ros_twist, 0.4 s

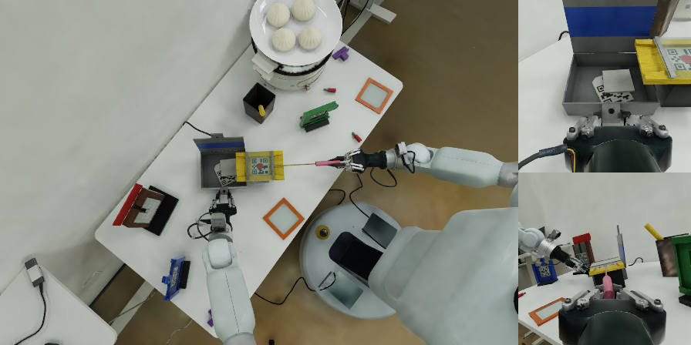R 364 -163 89, 77 64 -3, 61 -75 -26, 16. L 609 141 37, 45 -55 -70, -77 -64 0, 30. Camera 434 161 1176, 10 -13 -99, -80 -60 0

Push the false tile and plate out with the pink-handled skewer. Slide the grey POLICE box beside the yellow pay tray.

right_twist: {linear: {x: -0.045, y: -0.037, z: 0.018}, angular: {x: 0.01, y: 0.00, z: 0.00}}
right_gripper: {position: 0.000}
left_twist: {linear: {x: 0.000, y: 0.000, z: 0.000}, angular: {x: 0.00, y: 0.00, z: 0.00}}
left_gripper: {position: 0.000}
